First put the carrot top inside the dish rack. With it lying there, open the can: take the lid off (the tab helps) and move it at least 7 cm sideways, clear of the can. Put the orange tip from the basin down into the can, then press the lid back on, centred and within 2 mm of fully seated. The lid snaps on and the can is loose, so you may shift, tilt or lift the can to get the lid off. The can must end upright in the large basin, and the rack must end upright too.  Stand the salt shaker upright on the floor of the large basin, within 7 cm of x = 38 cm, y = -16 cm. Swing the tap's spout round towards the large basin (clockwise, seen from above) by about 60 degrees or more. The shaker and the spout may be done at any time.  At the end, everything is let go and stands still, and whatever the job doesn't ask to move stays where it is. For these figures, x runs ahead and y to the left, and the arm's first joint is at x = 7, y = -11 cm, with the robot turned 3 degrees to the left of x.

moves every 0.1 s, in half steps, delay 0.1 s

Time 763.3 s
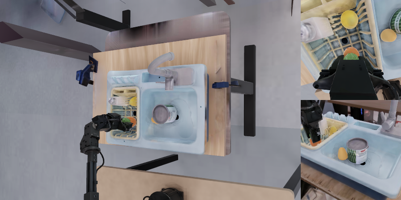C554 R338689236499600500405499532030

R496518500
R496512500
R496506500
R498504499
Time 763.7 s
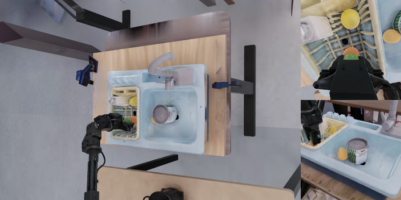C554 R338691236499600500405499531030

hold
hold
hold
hold
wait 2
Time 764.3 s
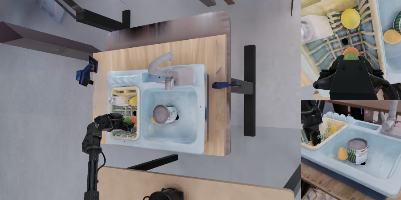C554 R338691236499600501405499530030

R498500499500498500516
R497498501500498500516
R497476501500498500510
R497454505
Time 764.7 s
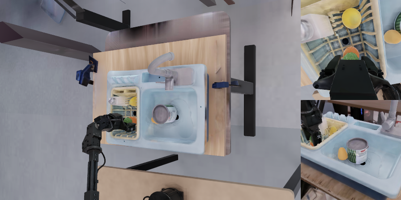C554 R338691235500600500404500529045

R494438510502494501500
R492432516502488501500
R488432528502486501500
R484438535502486501500
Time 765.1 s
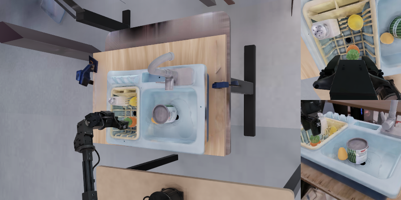C554 R336678239499600501402499522045

R478454545502488501500
R476476548498488499500
R486490531497492498500
R488500528497494498500
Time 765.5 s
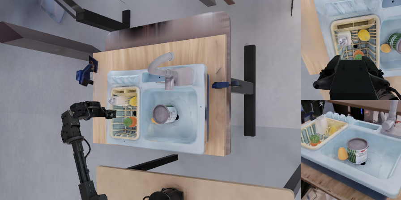C554 R332671248498600502401498513045

R487498529498492499500
R487500529497494501500
R488502523497496498500
R493502512
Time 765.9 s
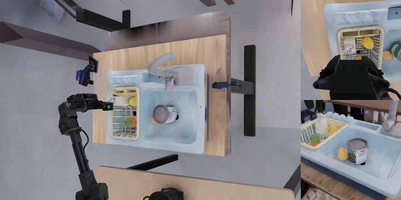C554 R329671254499600502400498509045

R499508506498496499500
R497510505
R496510507497496501500
R496514507
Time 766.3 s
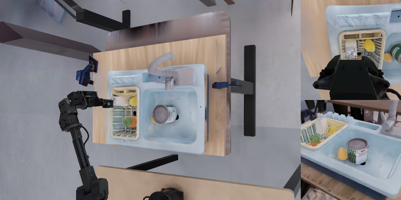C554 R329673255499600500400499506045

R498514508500496500500
R497512510
R497506505
hold
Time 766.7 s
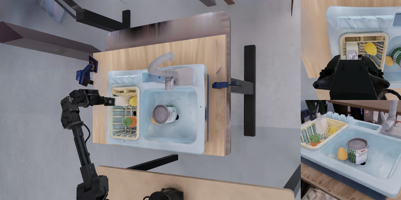C554 R329675256500600500400500504045

hold
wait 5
R508510495500498500494
R514520492498498499494
R514516492498500499489
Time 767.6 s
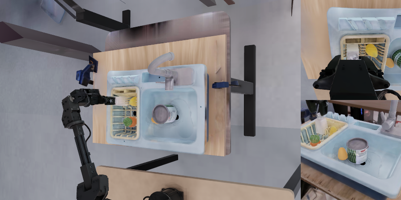C554 R329678256500600500400500502040

R510508495500500500489
R507498497502500501489
R505492496502500501489
R504490498502500501489
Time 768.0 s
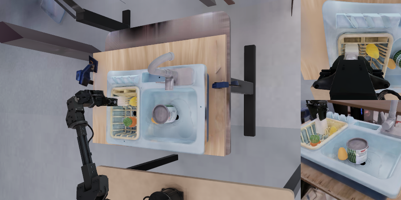C554 R329680255500600499400500502024

R502492497502500501489
R504492498502502501489
R504492498502500501489
R511470497502500501494
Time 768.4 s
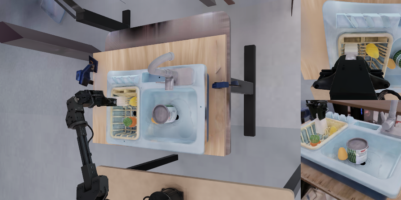C554 R329680255500600499400500501022

R515446498502500501494
R535438496502500501494
R551438496502498501504
R566450495
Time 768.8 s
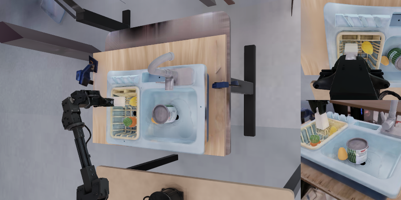C554 R334671255500600499400500498022

R570458496
R577466492502502501500
R578474491500500500500
R581480490
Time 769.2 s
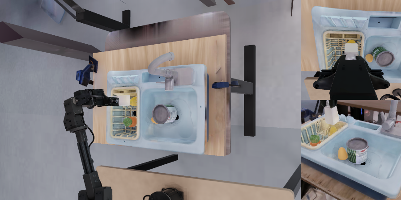C554 R347665255500600501400500496022

R579484489500502500500
R580488487
R579486489500502500500
R578490491500500500500
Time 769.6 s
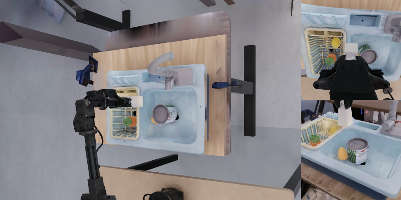C554 R362664254500600500400500494022

R579492489
R580496487500502500500
R580500487
R580504487500502500500
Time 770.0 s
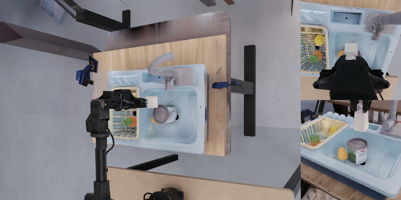C554 R376665253501600499400500492022

R576508490
R571522491502502501500
R564534490
R543546491500502500500
